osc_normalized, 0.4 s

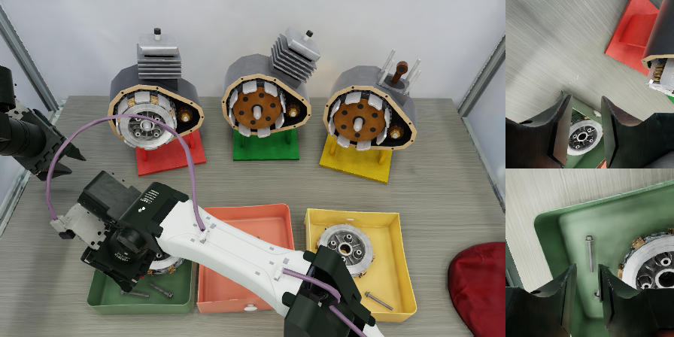R 235 229 70, -5 55 -84, 96 -19 -19, 22. L 422 355 172, 57 5 -82, 63 -67 39, 31. Camera 4 0 709, 60 1 -80, 2 -100 0

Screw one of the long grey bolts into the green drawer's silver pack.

[-0.001, 0.010, -0.029, -0.003, -0.003, 0.008, 0.55, 0.000, 0.000, 0.000, 0.000, 0.000, 0.000, 0.32]
